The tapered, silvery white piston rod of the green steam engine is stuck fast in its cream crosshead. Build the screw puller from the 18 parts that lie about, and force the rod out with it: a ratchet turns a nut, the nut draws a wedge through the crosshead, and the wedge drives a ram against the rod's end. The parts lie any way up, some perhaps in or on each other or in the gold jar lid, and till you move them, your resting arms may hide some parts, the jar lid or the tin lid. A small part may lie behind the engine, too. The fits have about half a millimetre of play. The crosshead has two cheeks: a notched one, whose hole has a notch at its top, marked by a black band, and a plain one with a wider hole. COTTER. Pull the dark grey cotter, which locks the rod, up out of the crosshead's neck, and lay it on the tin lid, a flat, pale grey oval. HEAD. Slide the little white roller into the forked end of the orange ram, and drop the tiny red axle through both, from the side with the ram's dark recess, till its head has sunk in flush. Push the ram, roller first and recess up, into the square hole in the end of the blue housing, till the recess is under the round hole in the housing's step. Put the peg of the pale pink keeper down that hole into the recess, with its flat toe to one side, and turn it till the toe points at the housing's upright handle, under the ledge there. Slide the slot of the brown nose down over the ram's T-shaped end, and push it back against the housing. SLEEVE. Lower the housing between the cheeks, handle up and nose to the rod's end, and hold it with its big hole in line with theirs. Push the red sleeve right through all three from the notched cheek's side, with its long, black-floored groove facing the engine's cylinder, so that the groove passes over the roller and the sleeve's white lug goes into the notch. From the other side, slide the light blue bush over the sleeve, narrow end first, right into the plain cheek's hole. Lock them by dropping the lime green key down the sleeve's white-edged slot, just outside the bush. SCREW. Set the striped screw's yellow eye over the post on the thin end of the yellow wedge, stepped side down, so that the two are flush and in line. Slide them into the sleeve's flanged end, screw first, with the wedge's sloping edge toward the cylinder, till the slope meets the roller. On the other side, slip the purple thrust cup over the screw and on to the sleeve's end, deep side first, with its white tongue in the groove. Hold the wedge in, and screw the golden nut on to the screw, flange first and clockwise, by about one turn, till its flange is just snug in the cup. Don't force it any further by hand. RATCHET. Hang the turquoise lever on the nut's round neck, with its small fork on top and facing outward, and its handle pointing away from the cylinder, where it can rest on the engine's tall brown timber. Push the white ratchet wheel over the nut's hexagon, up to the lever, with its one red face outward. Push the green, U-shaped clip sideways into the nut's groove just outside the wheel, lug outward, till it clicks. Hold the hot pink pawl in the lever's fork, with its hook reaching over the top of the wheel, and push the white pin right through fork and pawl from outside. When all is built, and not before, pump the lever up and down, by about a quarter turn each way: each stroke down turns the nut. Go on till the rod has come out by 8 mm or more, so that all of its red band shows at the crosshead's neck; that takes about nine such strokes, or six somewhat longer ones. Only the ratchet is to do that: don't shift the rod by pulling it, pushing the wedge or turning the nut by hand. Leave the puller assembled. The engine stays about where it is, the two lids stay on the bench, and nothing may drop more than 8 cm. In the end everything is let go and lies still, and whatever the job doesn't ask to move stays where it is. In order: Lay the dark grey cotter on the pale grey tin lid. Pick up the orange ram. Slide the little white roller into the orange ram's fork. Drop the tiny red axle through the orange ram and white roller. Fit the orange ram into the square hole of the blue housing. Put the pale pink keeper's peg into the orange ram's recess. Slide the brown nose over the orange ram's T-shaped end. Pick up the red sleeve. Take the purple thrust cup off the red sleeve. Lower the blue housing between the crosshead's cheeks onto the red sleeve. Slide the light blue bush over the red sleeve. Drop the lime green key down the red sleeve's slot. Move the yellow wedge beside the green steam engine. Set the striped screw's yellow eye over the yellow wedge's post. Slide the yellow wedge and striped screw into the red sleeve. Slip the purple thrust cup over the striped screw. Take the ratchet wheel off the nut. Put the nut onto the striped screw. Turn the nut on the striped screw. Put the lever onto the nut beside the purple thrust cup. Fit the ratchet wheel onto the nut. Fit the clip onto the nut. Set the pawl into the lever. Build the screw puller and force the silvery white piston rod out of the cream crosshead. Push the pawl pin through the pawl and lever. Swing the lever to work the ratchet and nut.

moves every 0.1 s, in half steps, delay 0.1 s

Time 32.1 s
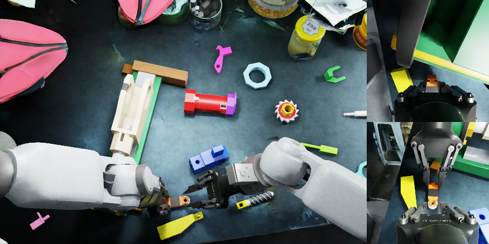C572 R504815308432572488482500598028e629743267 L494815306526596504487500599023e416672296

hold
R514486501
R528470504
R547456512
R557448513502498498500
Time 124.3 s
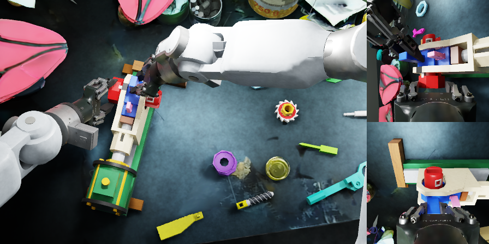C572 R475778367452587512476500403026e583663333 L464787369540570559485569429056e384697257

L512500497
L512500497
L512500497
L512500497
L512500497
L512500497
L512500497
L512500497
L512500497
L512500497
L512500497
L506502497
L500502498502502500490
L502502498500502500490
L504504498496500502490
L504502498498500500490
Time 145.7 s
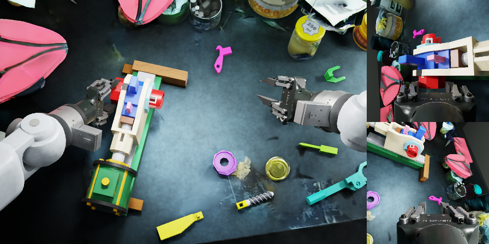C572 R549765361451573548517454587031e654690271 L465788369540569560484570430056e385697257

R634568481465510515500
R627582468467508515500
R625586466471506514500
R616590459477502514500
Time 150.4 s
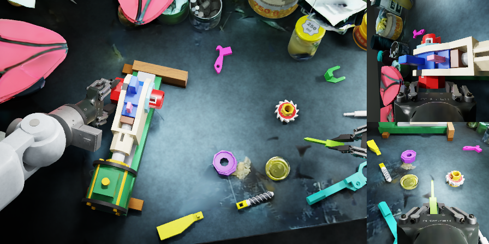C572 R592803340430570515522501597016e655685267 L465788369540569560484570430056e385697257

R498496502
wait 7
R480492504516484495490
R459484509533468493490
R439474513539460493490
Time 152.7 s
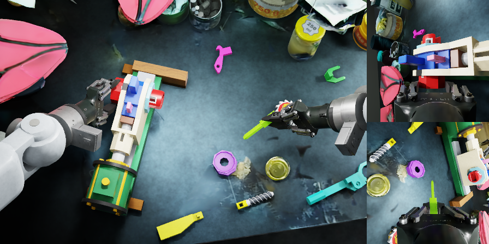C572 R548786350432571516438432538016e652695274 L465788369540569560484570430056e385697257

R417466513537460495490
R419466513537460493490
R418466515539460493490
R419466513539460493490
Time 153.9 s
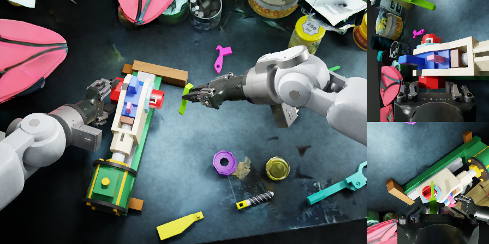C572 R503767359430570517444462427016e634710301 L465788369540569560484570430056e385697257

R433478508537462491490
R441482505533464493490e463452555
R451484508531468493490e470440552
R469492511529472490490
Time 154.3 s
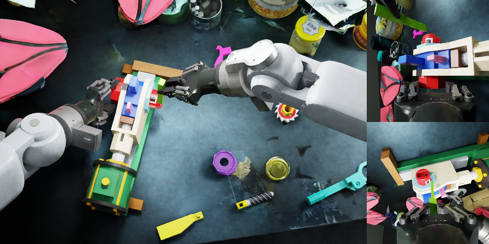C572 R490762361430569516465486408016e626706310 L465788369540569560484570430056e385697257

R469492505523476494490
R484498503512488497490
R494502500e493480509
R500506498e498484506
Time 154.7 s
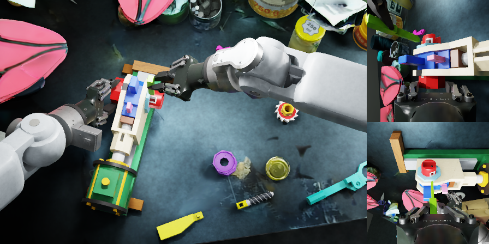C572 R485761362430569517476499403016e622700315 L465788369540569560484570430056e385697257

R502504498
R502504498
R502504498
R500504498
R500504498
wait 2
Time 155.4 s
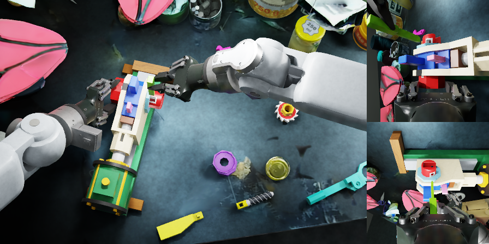C572 R485761362430569517477500403016e622699316 L465788369540569560484570430056e385697257

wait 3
R500508500498498496490
R500516498499498494490
R500516502
R500516504e495474510
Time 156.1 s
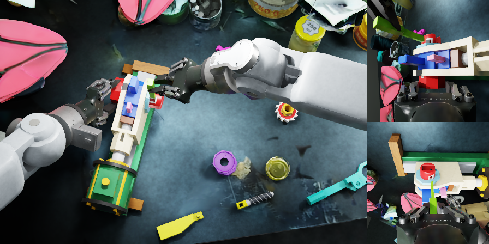C572 R485763361432571515478500403016e621698317 L465788369540569560484570430056e385697257

R500516504e495470512
R502512504
R500512504
R498512504
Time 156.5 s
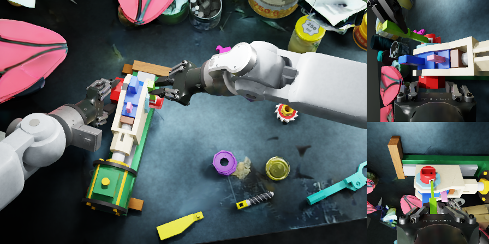C572 R485766361432572515478500403016e620695318 L465788369540569560484570430056e385697257

R500514502e493486507
R500514502e493480507
R500508504
R500502502
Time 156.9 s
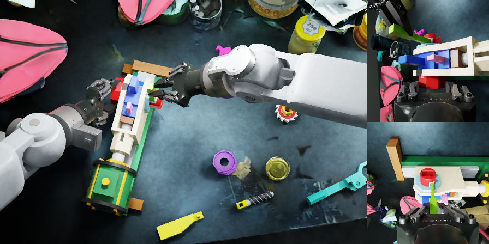C572 R485769361432571516478500403016e619693319 L465788369540569560484570430056e385697257

hold
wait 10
R500510502
R500520502
R500518500
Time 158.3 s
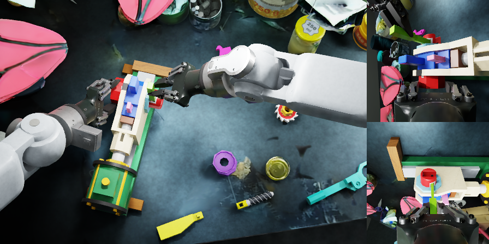C572 R485770362432571516477500403016e619693319 L465788369540569560484570430056e385697257

R502518500
R500518500
R500522500e494492505
R500520500e491490507
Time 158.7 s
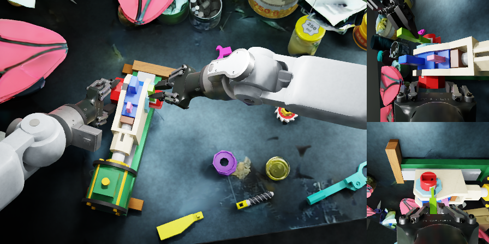C572 R485773362432571516477500403016e619694319 L465788369540569560484570430056e385697257

R502516500
R500516502
R500514502
R500510500
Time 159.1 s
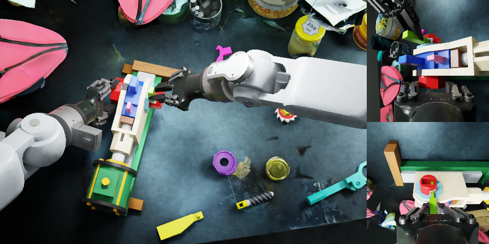C572 R485776362432571516477500403016e618693320 L465788369540569560484570430056e385697257

R500504500
hold
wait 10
R500500500498502500514 L502502498498502500514
R500500500498502500511 L502502498498502500511
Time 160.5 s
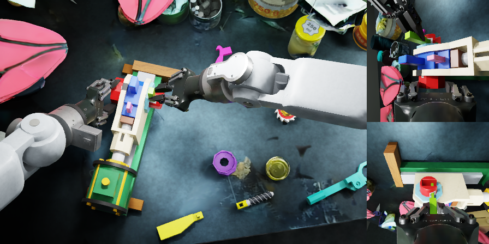C572 R485777362432572516477499403016e617694320 L465788369540570560484569430056e385697257

R500498500500500500509 L502502498500500500510
L490500503
L492500501
L494502501
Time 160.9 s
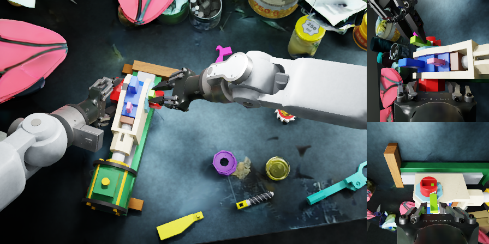C572 R485777362432572516477500403025e618693320 L467788368541569559484569430066e385697257

L496502502
R512486497 L489488489
R527472494 L482474478
R541456493 L477456466
R547446490 L479446458
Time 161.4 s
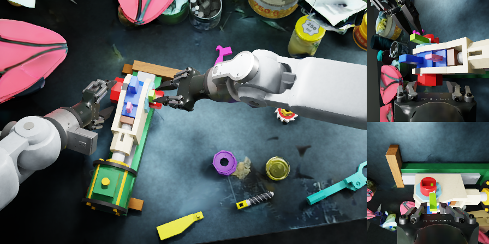C572 R489773361432572515477499403025e621692318 L463785365540570559484569429066e383695254

R531464495 L490462473
R510484499 L505484492
L508496499
L504496500
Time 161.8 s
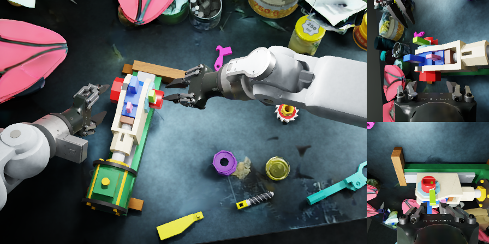C572 R494768360432572516477499403025e626689315 L460779361540570560484569430066e380692248

L504498500
L504496500
L502498500
L502498500
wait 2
R506528452500488494522
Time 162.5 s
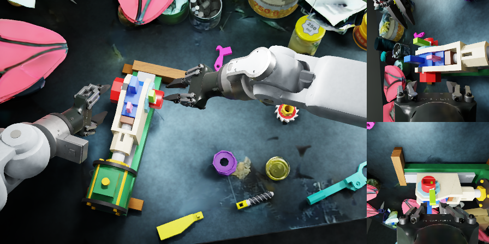C572 R494768360432572516477499403025e626689315 L461779361540570559484569430066e380692248

R512554405501474490522
R516570375499470488515
R518570375499472488500
R515568373499472488500
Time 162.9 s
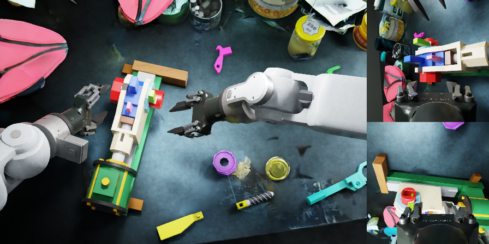C572 R497779340436577505496502400046e627690314 L461779361540570559484569430066e380692248

R514568375499472488500
R515568373499472488500
R517568373499474488500
R517568373499472488500e472510522
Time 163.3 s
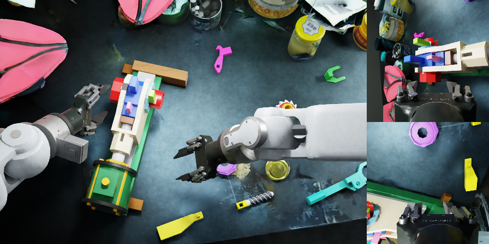C572 R500791319442581495512503401046e625692315 L461779361540570559484569430066e380692248

R516568375497472488500e462512527
R514554399499474490500
R511544419499478490500
R506524454500488494500
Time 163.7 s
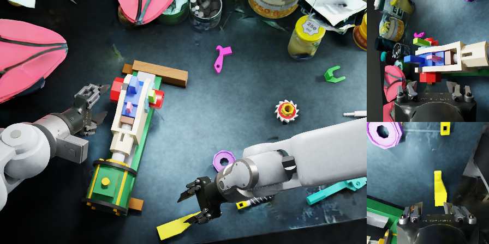C572 R503802297451586485530501405046e620694319 L461779361540570559484569430066e380692248

R501508482
R500502496
R500504498
R500504498
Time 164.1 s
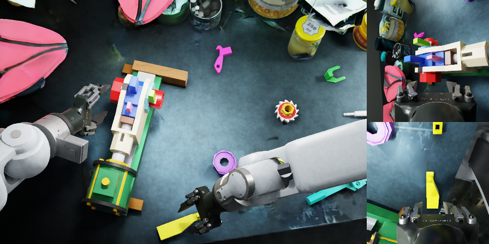C572 R503804293453586483534500406046e617696320 L461779361540570559484569430066e380692248

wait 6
R488522495
R477546490
R477548488
R483538493
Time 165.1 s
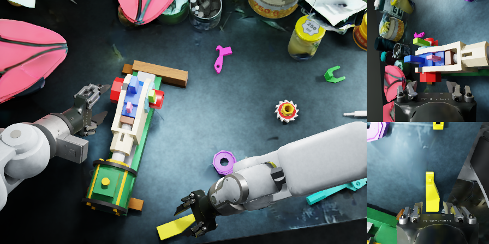C572 R500811292453586483534500406046e613700322 L461779361540570559484569430066e380692248

R486526495e471508514
R488522495e471504514
R494512500
R498504504
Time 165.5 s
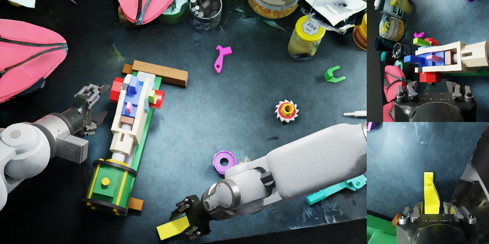C572 R497815291453586483534500406046e608702324 L461779361540570559484569430066e380692248

R500500500498500500460
R500498500498500500460
R500498500500500500466
R500498500500500500469
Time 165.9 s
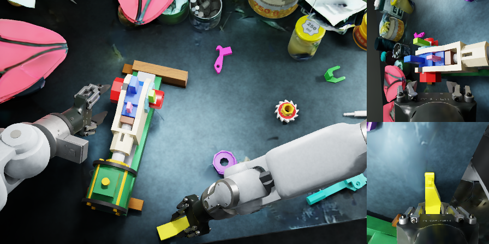C572 R497815291453586483534500406033e608702324 L461779361540570559484569430066e380692248

R500498500500500500469
R500498500500500500469
R500472500
R500444500
R494428503
R494426501
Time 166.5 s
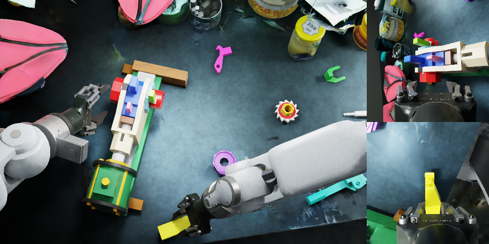C572 R498809291453587483534499406033e609699324 L461779361540570559484569430066e380692248

R496454502e501464506
R496482502e496478506
hold
hold
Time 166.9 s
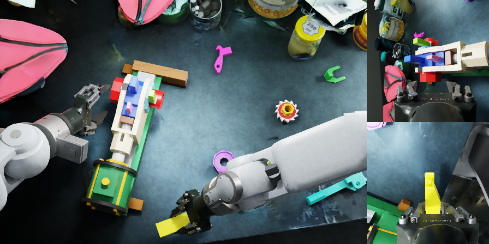C572 R498802291453587483534500406033e611694324 L461779361540570559484569430066e380692248

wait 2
R500504522500522500490
R502506544500544500490
R507510555498552502490
R505510557498550502490e519522484
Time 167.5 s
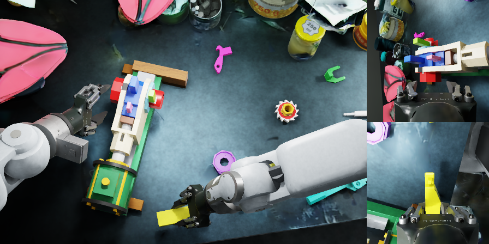C572 R498803298450587493514500401033e614697322 L461779361540570559484569430066e380692248

R505512563500552500490e507516491
R506512567502550500490
R505512565500550502490
R506512567500552502490
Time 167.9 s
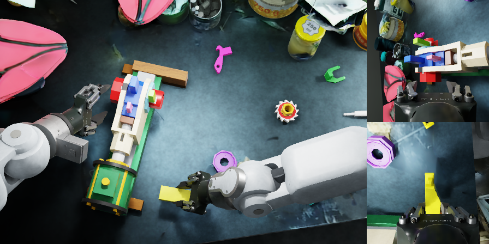C572 R499805311451586512477500403033e616702319 L461779361540570559484569430066e380692248

R504512567500552502490
R503512562498552502490e484536497
R502510552500546502490e478532500
R500508544500540502490
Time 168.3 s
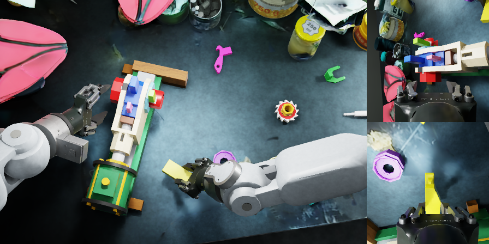C572 R501807325458586529442500418033e615710317 L461779361540570559484569430066e380692248

R498506520498522500490
R497500508
hold
hold
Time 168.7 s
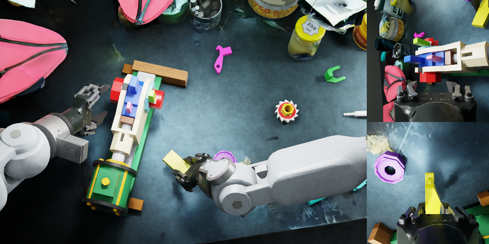C572 R501808329462586534432499427033e613713317 L461779361540570559484569430066e380692248

hold
R500516502
R502534500
R502536498
R502530496
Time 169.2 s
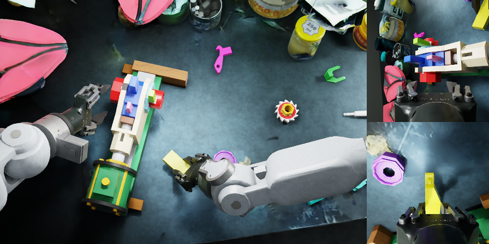C572 R501811329462586535432499427033e612714317 L461779361540570559484569430066e380692248

R500518498
R500514498
R500508498
R500504498
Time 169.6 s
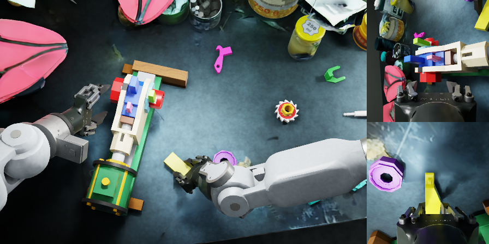C572 R501815329462586534431499427033e611716317 L461779361540570559484569430066e380692248

R500502498500500500514
R498502498500500500513
R500502498500498498511
hold
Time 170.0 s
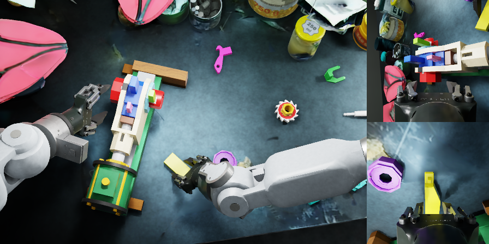C572 R500815328462586534432499427043e611716317 L461779361540570559484569430066e380692248

hold
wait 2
R508480495
R517462485
R526446476494506503488
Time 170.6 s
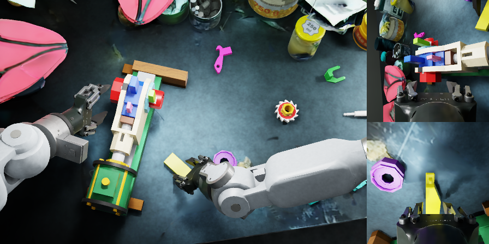C572 R502813328463586534432500427043e613715316 L461779361540570559484569430066e380692248

R530440472490512505488
R534460483477526506491
R531484487467538507500
R536494497465544509500
